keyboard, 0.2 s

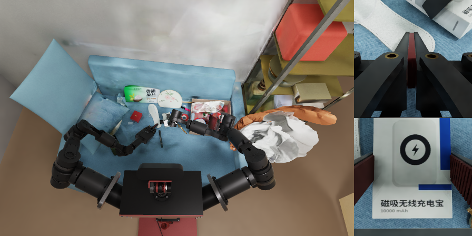R -43 1461 736, -10 85 51, 98 -2 21, 71. L -134 1467 688, 43 52 74, 86 0 -51, 0. Camera 1491, 2 89 46, 100 -2 0

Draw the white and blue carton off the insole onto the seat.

R> d5 r4 s2 x11 L> r1
